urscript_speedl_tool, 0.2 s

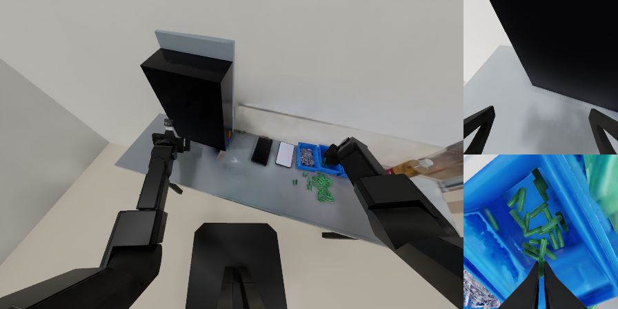R 479 618 318, 5 99 12, 68 5 -73, 5. L -259 509 390, -13 53 84, 98 18 4, 99. Base. Camera 655, 0 86 51, 100 0 0

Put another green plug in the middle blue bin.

speedl(in_tool([-0.004, -0.004, 0.004, 0.00, 0.00, -0.01]), a=5) # right
rq_move(255) # right
speedl(in_tool([0.000, 0.000, 0.000, 0.00, 0.00, 0.00]), a=5) # left
rq_move(3) # left
set_base([0.000, 0.000, 0.00])
